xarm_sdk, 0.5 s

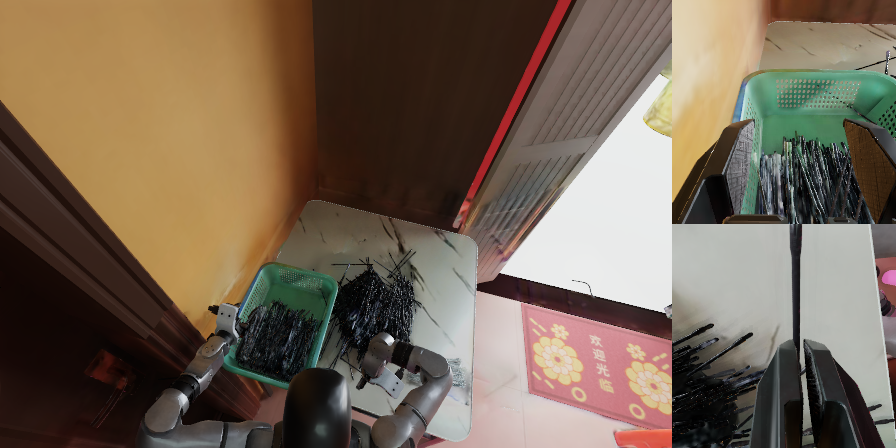R 190 -138 72, -3 -7 -100, -82 58 -2, 4. L 331 234 248, 90 -25 -35, -26 -96 1, 49. Camera -56 -18 1102, 64 0 -77, 2 -100 1
right.set_servo_cartesian([189.9, -138.3, 72.2, -178.9, -4.2, -125.3])
right.set_gripper_position(37)
left.set_servo_cartesian([331.5, 234.3, 248.3, 177.6, -69.3, -13.1])
left.set_gripper_position(508)

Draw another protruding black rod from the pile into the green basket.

right.set_servo_cartesian([179.2, -121.7, 132.3, -183.2, -2.5, -135.2])
right.set_gripper_position(0)
left.set_servo_cartesian([331.3, 234.5, 248.0, 177.7, -69.3, -13.2])
left.set_gripper_position(518)
